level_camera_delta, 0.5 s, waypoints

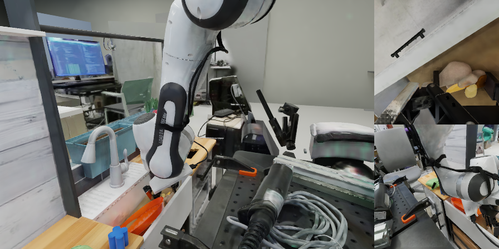R -73 489 682, 15 96 24, -83 26 -50, 60. Camera 518, 0 29 96, 100 0 0

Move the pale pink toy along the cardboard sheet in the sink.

R487501511501501501460
